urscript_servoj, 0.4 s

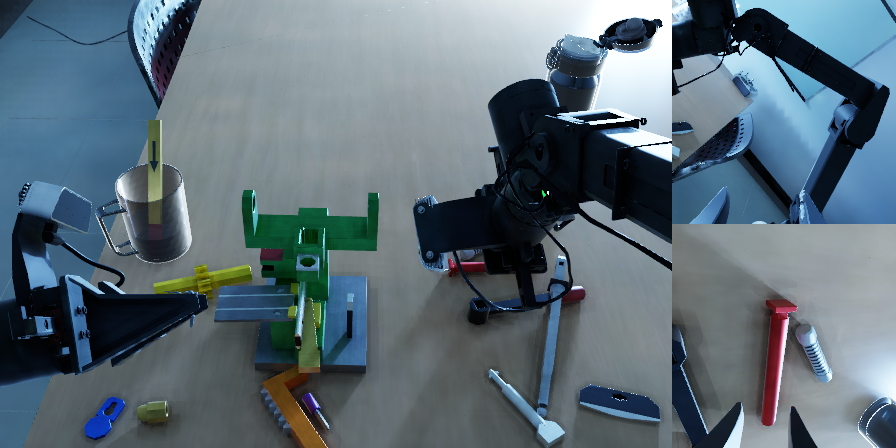R joints 12 121 100 -38 2 -86, 518 -192 72, 48 7 -88, 87 13 48, 21. L joints -16 77 29 60 62 -58, 264 78 242, 23 -97 12, -66 -7 75, 34. Camera -58 -41 600, 75 3 -65, 5 -100 0
servoj([0.2171, 2.1061, 1.7412, -0.6626, 0.0410, -1.5027]) # right
rq_move(191) # right
servoj([-0.2752, 1.3507, 0.5128, 1.0470, 1.0760, -1.0162]) # left
rq_move(152) # left

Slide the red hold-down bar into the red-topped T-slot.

servoj([0.2312, 2.1353, 1.7216, -0.5934, 0.0512, -1.4480]) # right
rq_move(193) # right
